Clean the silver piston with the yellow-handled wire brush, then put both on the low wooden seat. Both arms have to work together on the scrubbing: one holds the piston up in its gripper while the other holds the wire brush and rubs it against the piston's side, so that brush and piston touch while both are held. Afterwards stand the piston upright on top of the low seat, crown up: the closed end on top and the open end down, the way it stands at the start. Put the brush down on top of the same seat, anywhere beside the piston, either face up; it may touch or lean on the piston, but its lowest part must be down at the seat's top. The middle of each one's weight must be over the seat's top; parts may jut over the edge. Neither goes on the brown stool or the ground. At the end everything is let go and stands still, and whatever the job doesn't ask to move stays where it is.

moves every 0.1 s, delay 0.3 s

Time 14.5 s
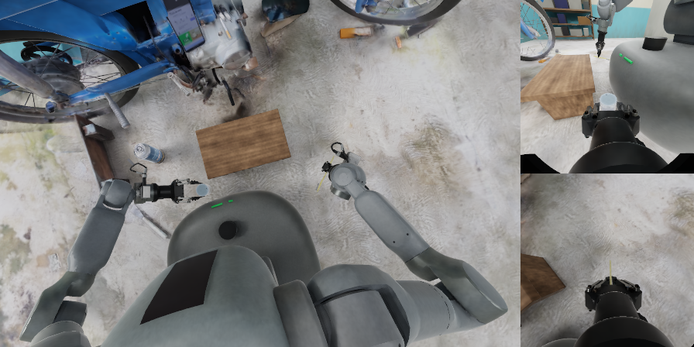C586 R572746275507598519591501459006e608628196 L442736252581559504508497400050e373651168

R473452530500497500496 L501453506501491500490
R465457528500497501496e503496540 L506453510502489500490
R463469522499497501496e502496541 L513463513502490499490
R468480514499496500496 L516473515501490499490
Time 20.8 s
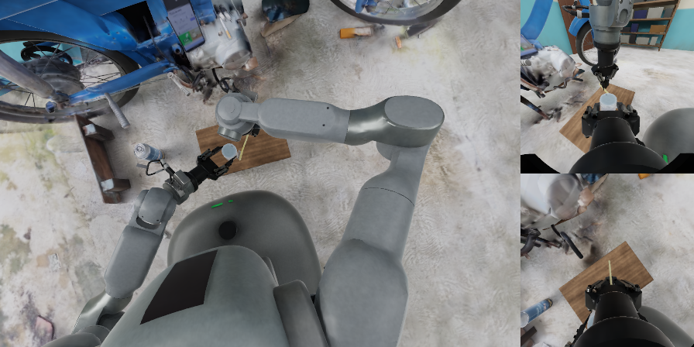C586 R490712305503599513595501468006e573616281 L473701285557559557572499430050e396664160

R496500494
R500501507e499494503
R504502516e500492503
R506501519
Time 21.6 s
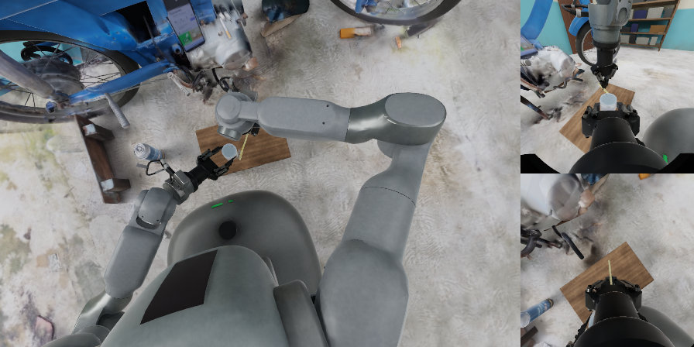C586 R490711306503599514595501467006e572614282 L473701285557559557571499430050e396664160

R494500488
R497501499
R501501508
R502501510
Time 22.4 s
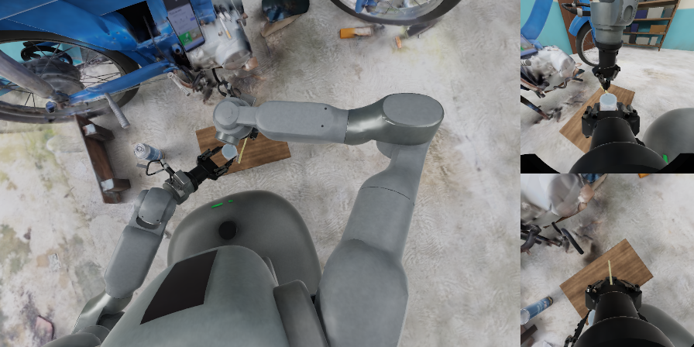C586 R489711303503599513595501468006e572614282 L473701285557559557572499430050e396664160

R501499508
R501499507
R500499506
R500500503
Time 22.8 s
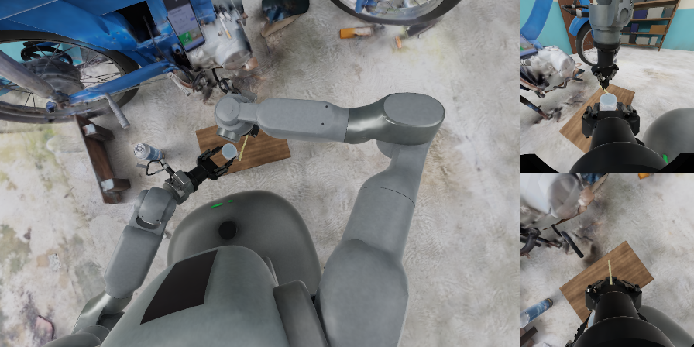C586 R489712305503599513595501468006e572614282 L473701285557559557572499430050e396664160

hold
hold
hold
hold
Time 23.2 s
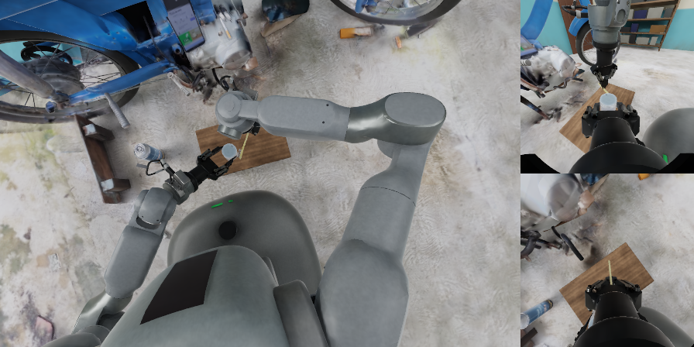C586 R489712306503599514595501468006e573614282 L473701285557559557572499430050e396664160

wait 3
R506501500 L496503501
R513502500501500499496 L492505502
R523511499503500498496 L485515505
R527517498504500498496 L482520506
R523515496 L485517505
R512515498 L491515503
R504518499502499499496 L495514502
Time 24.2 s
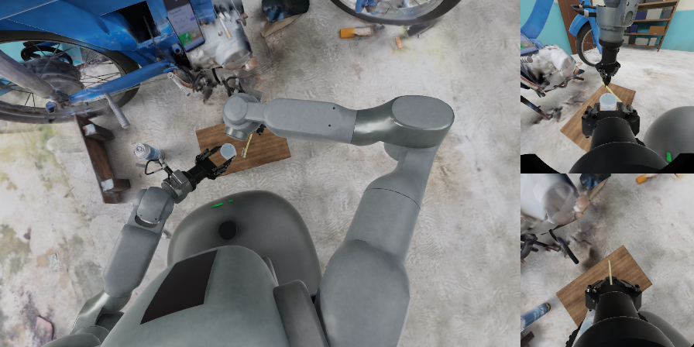C586 R496715307504598517595502468006e576614280 L470705286558558557571499430050e395663160

R504520498 L495515501
R502516497 L497512501
R502512500 L498510501
R501508500 L498507500
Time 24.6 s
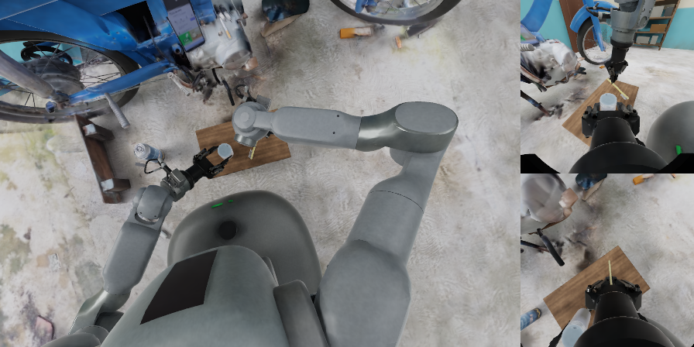C586 R500721307505598519595501468006e579615278 L468709287557558557571499430050e394663160

R500507499 L498506500
R499507499 L498506501
R500508499501500499496 L499508500
R500508500 L499507500
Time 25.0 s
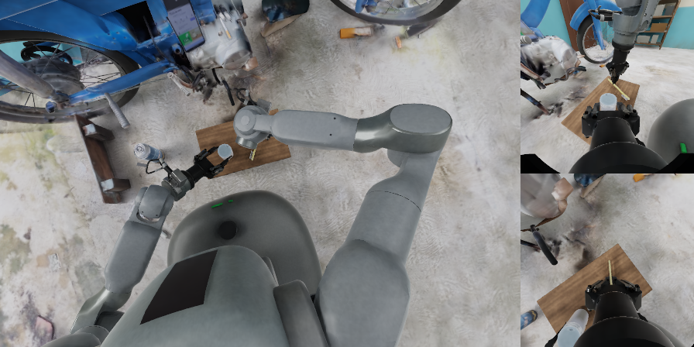C586 R500724307505598519595501468006e578617278 L468712287557558557571499430050e395663160

R500508499 L499506500
R500506499 L499505500
R500503499 L499504500
L499503500
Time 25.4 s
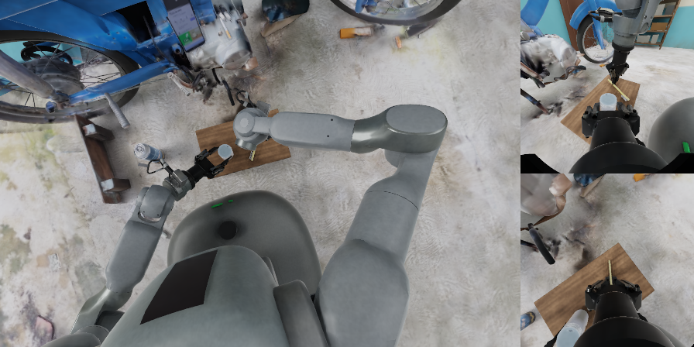C586 R500727307506598520595501468006e577618278 L468714287557558557571499430050e395663160

L498503500
L498503500
L499503500
L499503500
L499503500
L499503499
L498503499
L498502499
L499502499
L499502499
L499502499
R500500500500500500522 L499502499499500500523
R500500500500500500522 L499502499499500500523
R500500500500500500518 L499501500500500500521
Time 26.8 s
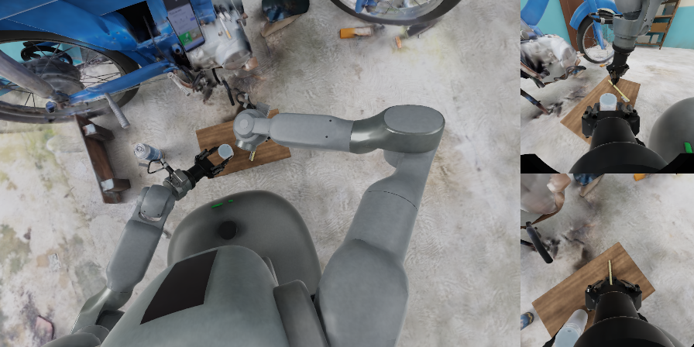C586 R500728307506598520595501468005e577618278 L468714288558558558571499430050e395663160

R500500500500500500505 L502495501501501500507
L502496501
L501496501
L501497501
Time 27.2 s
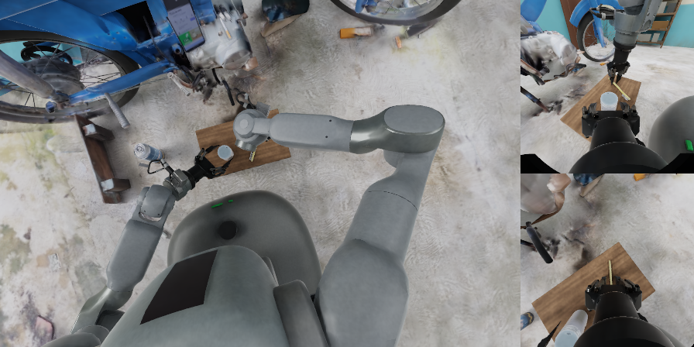C586 R500728307506598520595501468025e577618278 L467716287557559557571499430072e395663160

hold
R502494500 L496495497
R505487500 L492490493
R510473500 L484482486
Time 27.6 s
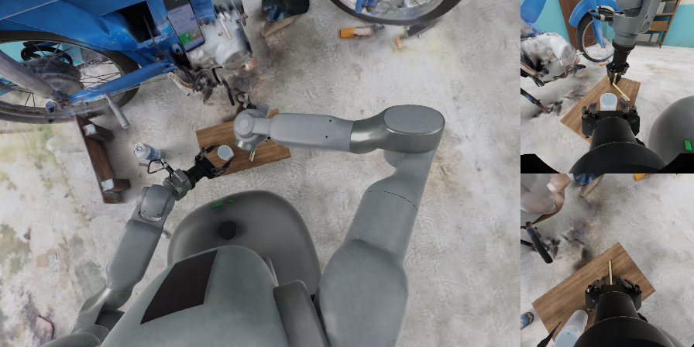C586 R500728307506598520595501468025e577618278 L467715287557559557571499430072e394663160

R513462500 L480475480
R514458501 L478471479
R514459500 L479471479
R511469500 L483478485
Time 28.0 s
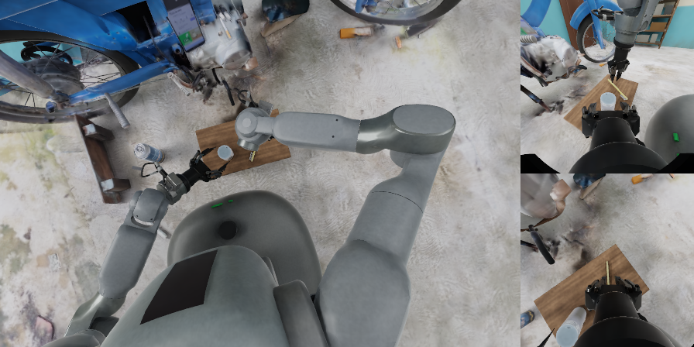C586 R504719306507598520595500468025e581614276 L462709282557559557571498430072e390659155

R507477500 L488484489
R504488500 L494492495
R501494501 L498497498
R500498500
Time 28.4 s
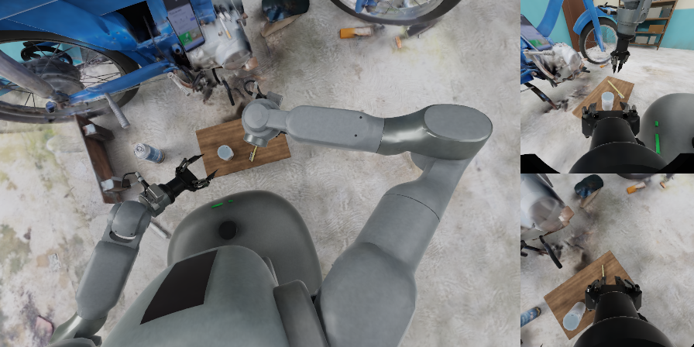C586 R508707306506598520595500468025e587608274 L456700275557559557571499430072e385653148

R500498500
R500498500
hold
hold
hold
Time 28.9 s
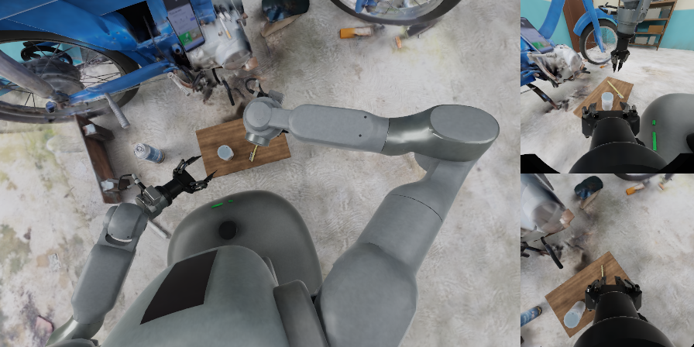C586 R508706306506598520595501468025e588607274 L455699275557559557571499430072e384652147

hold
hold
hold
hold
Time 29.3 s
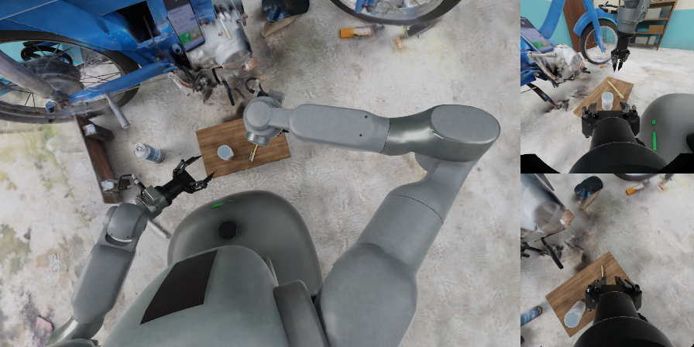C586 R508706306506598520595501468025e588607274 L455699275557559557571499430072e384652147

hold
hold
hold
hold
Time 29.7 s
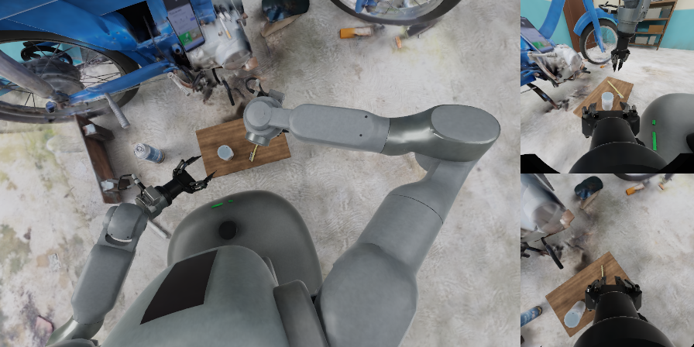C586 R508706306506598520595501468025e588607274 L455699275557559557571499430072e384652147

hold
hold
hold
hold
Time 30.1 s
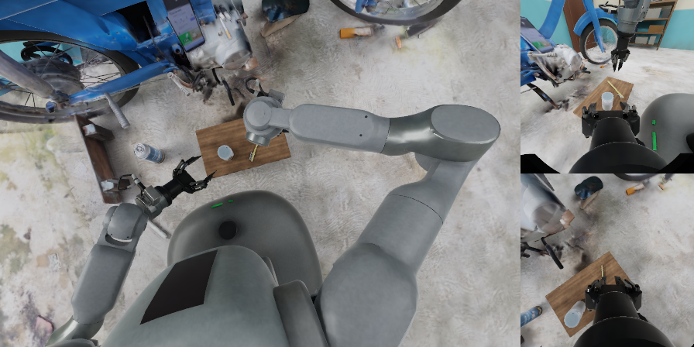C586 R508706306506598520595501468025e588607274 L455699275557559557571499430072e384652147

done
